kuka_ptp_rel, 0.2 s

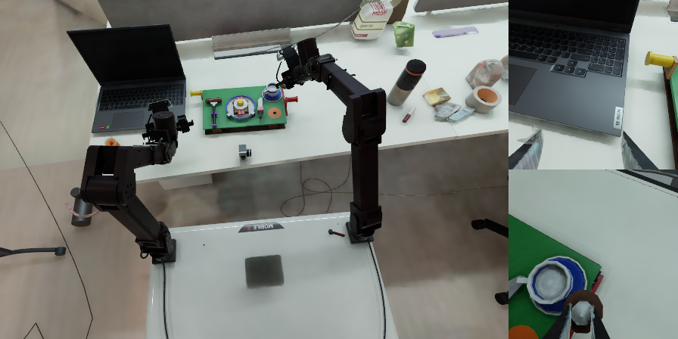R joints 11 126 110 -33 -10 -12, 564 -153 113, 57 31 -76, 46 -89 -2, 16. L joints -10 94 41 24 -19 -9, 441 292 87, 85 18 -49, 21 -98 0, 65. Camera -198 31 886, 46 -3 -89, -10 -100 -2

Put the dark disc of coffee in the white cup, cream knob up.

R: PTP_REL {A1 1.04, A2 0.59, A3 1.57, A4 -0.82, A5 0.69, A6 0.79}
R: GRIP(0.0)
L: PTP_REL {A1 2.60, A2 -1.14, A3 -1.03, A4 -0.82, A5 -2.30, A6 -1.74}
L: GRIP(66.0)
